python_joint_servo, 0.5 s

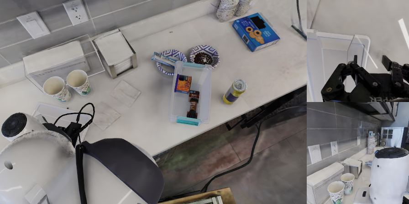R joints 32 16 8 -136 -5 152 -25, 382 338 18, 0 1 -100, -94 35 0, 66. Camera 159 14 863, 39 -8 -92, -20 -98 0
arm.servo_j([0.567, 0.286, 0.144, -2.372, -0.083, 2.662, -0.438])
arm.gripper.move(0.066)

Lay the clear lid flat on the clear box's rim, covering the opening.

arm.servo_j([0.574, 0.307, 0.145, -2.194, -0.070, 2.501, -0.381])
